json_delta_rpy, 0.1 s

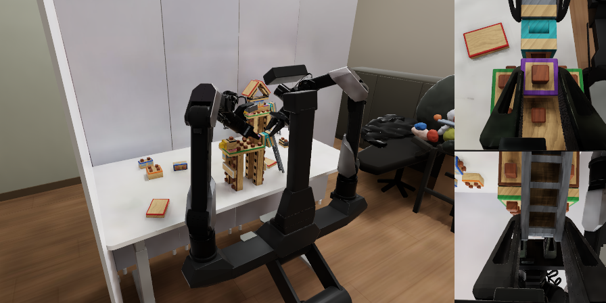R 221 -85 210, 4 73 -68, -100 5 -1, 31. L 225 -16 206, -4 -80 -60, -100 6 -1, 31. Camera -638 602 613, 79 -45 -41, -49 -87 0

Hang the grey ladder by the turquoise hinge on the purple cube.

{"right": {"position": {"x": -0.4, "y": 2.3, "z": 0.6}, "rotation": {"roll": 0.3, "pitch": 0.1, "yaw": 0.4}, "grip": 0.00}, "left": {"position": {"x": -0.9, "y": -2.0, "z": 2.3}, "rotation": {"roll": -0.2, "pitch": -0.2, "yaw": -0.4}, "grip": 0.00}}
